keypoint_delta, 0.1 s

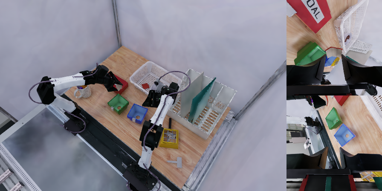R 20 1002 594, -69 59 41, 71 64 28, 40. L -178 1062 779, 57 72 39, 65 -69 33, 52. Camera 1235, 0 84 55, 100 0 0

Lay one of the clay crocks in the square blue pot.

R501471482495474520500504497 L500502484511479483570430526
